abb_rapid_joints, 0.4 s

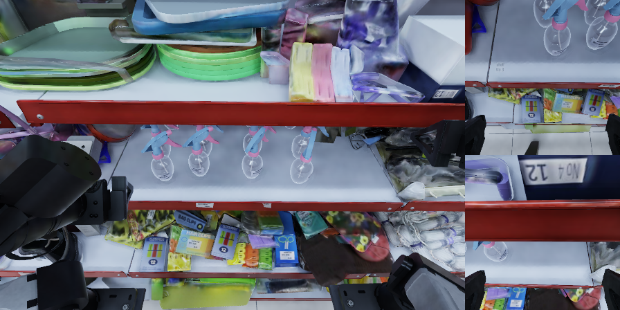R joints -41 37 60 -64 -35 -25, 193 -350 305, 84 3 -55, 1 -100 -4, 90. L joints -58 35 47 -73 -36 -48, 154 249 214, 70 -1 -71, -1 -100 1, 90. Camera -75 17 558, 68 -2 -74, -2 -100 1
T_ROB_R: MoveAbsJ [-41.3,37.4,59.7,-64.2,-35.0,-24.8], vmax, fine, tool0;
T_ROB_R: g_MoveTo 89.6;
T_ROB_L: MoveAbsJ [-57.9,35.5,46.9,-73.0,-36.1,-48.3], vmax, fine, tool0;
T_ROB_L: g_MoveTo 89.6;

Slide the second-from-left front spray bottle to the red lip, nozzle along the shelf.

T_ROB_L: MoveAbsJ [-68.8,46.7,39.2,-58.8,-50.5,-65.9], vmax, fine, tool0;
